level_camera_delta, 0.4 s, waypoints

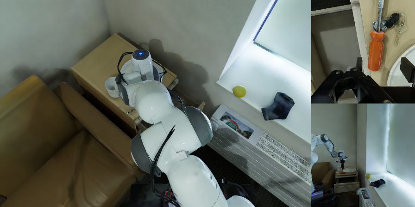R -57 1042 576, 0 100 0, -65 0 76, 62. Camera 1330, 0 89 45, 100 0 0

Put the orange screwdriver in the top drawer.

R504577501500507501501
